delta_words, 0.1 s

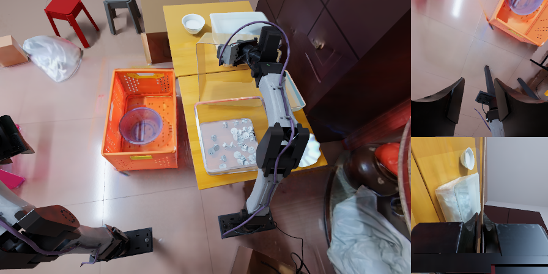R 166 535 648, -50 32 81, -1 -93 36, 6. L -475 565 195, -21 91 36, 86 -1 51, 54. Camera 844, 7 90 42, 100 -8 0

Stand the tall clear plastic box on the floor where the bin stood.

R left 2 down 3 away 1 tipnear 1 close 6 L open 1
